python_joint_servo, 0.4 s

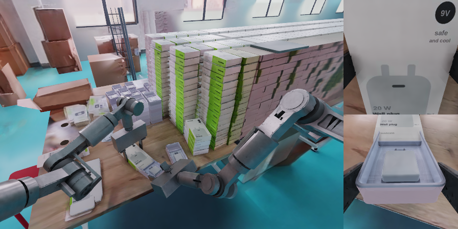R joints -8 97 122 90 -10 -46 -45, 508 67 52, 56 55 -61, 70 -71 0, 76. L joints -143 -104 124 -50 -20 101 -81, 641 205 21, 0 -1 -100, 72 -70 0, 86. Torso joints 143. Base. Camera 52 -1 680, 82 1 -57, 1 -100 0
right.servo_j([-0.142, 1.695, 2.130, 1.570, -0.167, -0.801, -0.785])
right.gripper.move(0.076)
left.servo_j([-2.494, -1.807, 2.167, -0.873, -0.352, 1.760, -1.417])
left.gripper.move(0.086)
torso.move(0.143)
base.move(0.000, 0.000, 0.000)

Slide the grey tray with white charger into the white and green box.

right.servo_j([-0.194, 1.674, 2.161, 1.566, -0.222, -0.851, -0.811])
right.gripper.move(0.069)
left.servo_j([-2.494, -1.807, 2.167, -0.874, -0.350, 1.761, -1.415])
left.gripper.move(0.083)
